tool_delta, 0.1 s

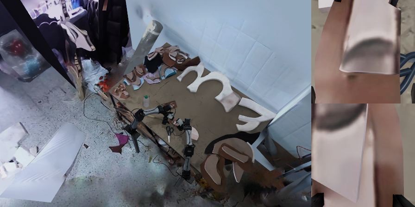R 267 2382 924, -48 76 44, 68 0 73, 56. L 181 2374 987, 56 76 -34, -54 3 -84, 91. Camera 2525, 0 89 45, 100 0 0

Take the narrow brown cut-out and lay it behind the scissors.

R500500500501501500496 L499498486501500500501
